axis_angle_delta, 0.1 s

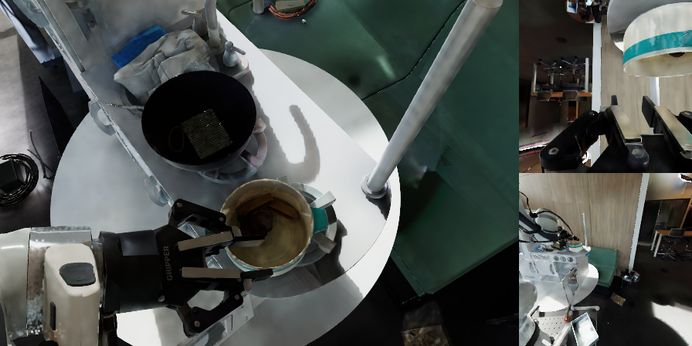R 568 -99 375, 71 -54 -45, 60 80 0, 35. Camera 487 -178 805, 34 30 -89, 64 -77 -1

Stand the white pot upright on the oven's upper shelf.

position: 0.6 -0.6 -2.4; rotation: 0.59 0.52 -0.61 0.1; gripper: 2.7
